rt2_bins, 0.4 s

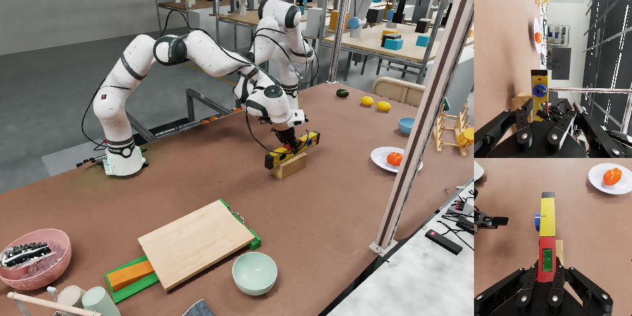R 463 79 106, -2 43 -90, 100 5 0, 33. L 340 184 147, 100 -2 1, -1 1 100, 73. Camera 1270 -850 857, -67 51 -55, 61 79 -1

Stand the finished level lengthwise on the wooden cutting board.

0 128 129 144 128 128 128 254 128 128 128 128 128 128 49
